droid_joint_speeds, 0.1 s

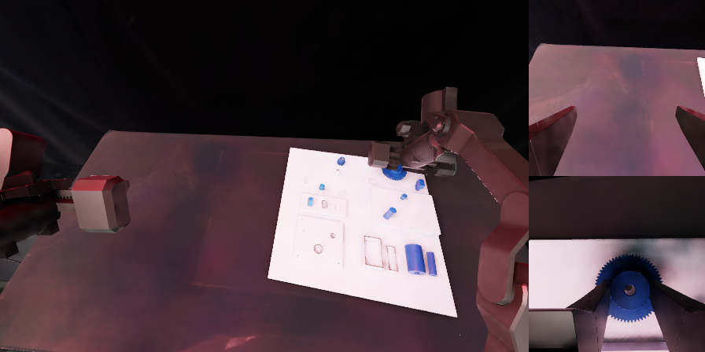R joints -10 142 126 -53 0 0, 559 -347 42, 36 -6 -93, -17 -99 0, 29. L joints -1 69 73 -45 0 0, 348 246 273, 75 -2 -66, -1 -100 1, 86. Camera 185 -16 545, 56 4 -83, 3 -100 -3

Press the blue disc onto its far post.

[0.25, -0.16, 0.10, -0.24, 0.08, 0.20, 0.75, 0.00, 0.00, 0.00, 0.00, 0.00, 0.00, 0.00]
